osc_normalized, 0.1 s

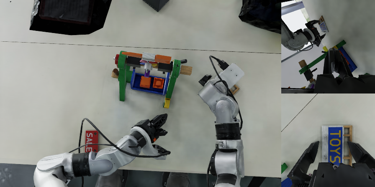R 391 -208 12, 37 -34 -87, -66 -75 1, 75. L 267 -39 66, 67 -59 -44, -4 57 -82, 0. Camera 145 19 834, 24 2 -97, 10 -100 0

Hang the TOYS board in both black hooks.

[0.005, 0.002, 0.011, -0.003, -0.008, 0.003, -0.77, 0.000, 0.000, 0.000, 0.000, 0.000, 0.000, 1.00]
